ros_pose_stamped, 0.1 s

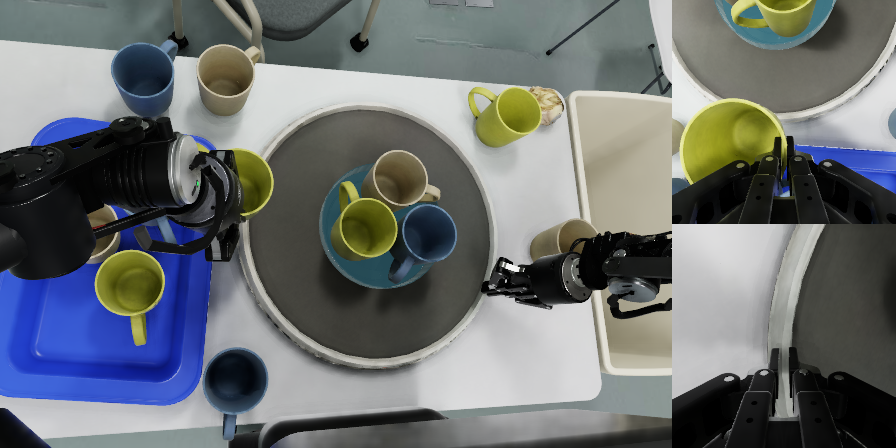R 240 -275 38, -1 27 -96, 44 87 24, 10. L 308 168 195, 8 -29 -95, -100 -1 -9, 7. Camera 149 207 874, 21 -24 -95, 0 -97 24
right_pose: {position: {x: 0.2395, y: -0.2753, z: 0.0376}, orientation: {x: -0.222, y: -0.965, z: -0.132, w: 0.035}}
right_gripper: {position: 0.0101}
left_pose: {position: {x: 0.3081, y: 0.1677, z: 0.1945}, orientation: {x: 0.696, y: -0.701, z: 0.134, w: 0.074}}
left_gripper: {position: 0.0069}

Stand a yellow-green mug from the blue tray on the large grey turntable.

right_gripper: {position: 0.0084}
left_pose: {position: {x: 0.3470, y: 0.1096, z: 0.1823}, orientation: {x: 0.700, y: -0.698, z: 0.128, w: 0.080}}
left_gripper: {position: 0.0000}
